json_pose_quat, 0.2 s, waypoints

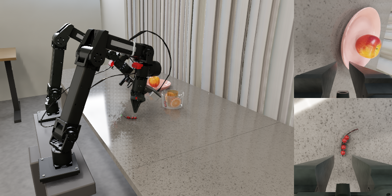R 321 -87 49, -16 6 -98, 35 94 0, 31. L 480 269 55, 68 2 -73, 73 9 68, 23. Camera -31 -1004 457, 38 86 -34, 91 -41 0
{"right": {"position": [0.321, -0.087, 0.049], "rotation": [0.086, -0.178, -0.980, -0.017], "gripper": 0.031}, "left": {"position": [0.480, 0.269, 0.055], "rotation": [0.264, 0.623, 0.691, 0.254], "gripper": 0.023}}

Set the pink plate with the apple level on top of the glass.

{"right": {"gripper": 0.032}, "left": {"position": [0.479, 0.277, 0.055], "rotation": [0.251, 0.632, 0.687, 0.257], "gripper": 0.024}}
